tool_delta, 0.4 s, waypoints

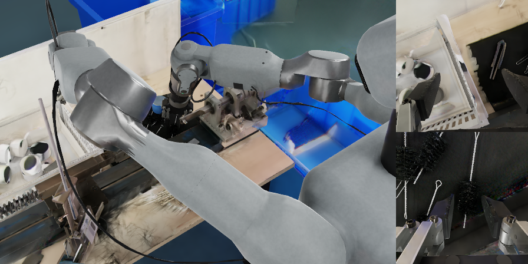R -75 1056 1034, -15 98 9, 99 15 -1, 37. L -316 864 947, -18 88 45, 96 5 29, 74. Camera 1077, 0 72 69, 100 0 0

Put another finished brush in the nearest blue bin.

R500500507500500499463 L500500500500500500501
